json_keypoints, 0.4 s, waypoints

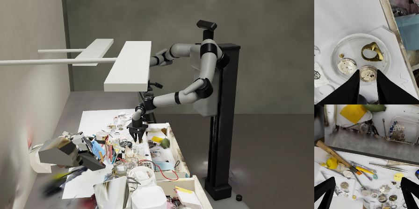R 304 -184 131, -1 2 -100, 2 100 2, 89. L 456 137 24, -1 0 -100, -77 64 1, 22. Camera 914 1700 828, -32 -88 -34, -94 34 0
{"right": {"points": [306.0, -186.0, 250.5, 303.2, -238.3, 129.5, 305.6, -129.1, 131.6]}, "left": {"points": [457.4, 136.0, 143.7, 439.8, 150.1, 24.0, 472.0, 123.1, 23.5]}}

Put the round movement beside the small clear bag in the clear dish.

{"left": {"points": [457.9, 135.1, 145.0, 449.5, 142.0, 25.1, 464.8, 129.0, 24.9]}}
